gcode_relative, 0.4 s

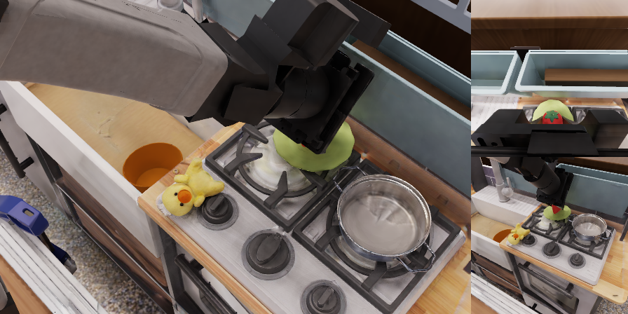R 413 -59 50, 73 1 -69, 2 -100 0, 36. Camera 56 -281 598, 40 39 -83, 70 -71 0

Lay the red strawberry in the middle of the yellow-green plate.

G91 G1 X-0.3 Y0.0 Z0.5 A0.0 B-0.1 C0.2 S54.0
